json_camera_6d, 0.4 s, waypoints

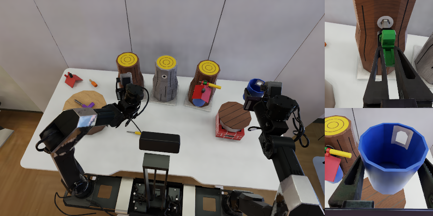R 339 -60 720, 8 -67 74, 100 8 -4, 63. L -145 -108 875, -13 -66 74, 99 -11 8, 14. Camera 865, 3 -55 -83
{"right": {"position": [0.339, -0.060, 0.720], "rotation": [0.031, -0.736, -0.676, 0.996, 0.076, -0.036], "gripper": 0.063}, "left": {"position": [-0.145, -0.108, 0.875], "rotation": [-0.028, -0.748, -0.664, 0.991, -0.107, 0.079], "gripper": 0.014}}

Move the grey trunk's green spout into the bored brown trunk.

{"right": {"position": [0.339, -0.061, 0.720], "rotation": [0.031, -0.735, -0.677, 0.996, 0.075, -0.036], "gripper": 0.022}, "left": {"position": [-0.146, -0.118, 0.883], "rotation": [-0.030, -0.746, -0.666, 0.991, -0.109, 0.078], "gripper": 0.000}}
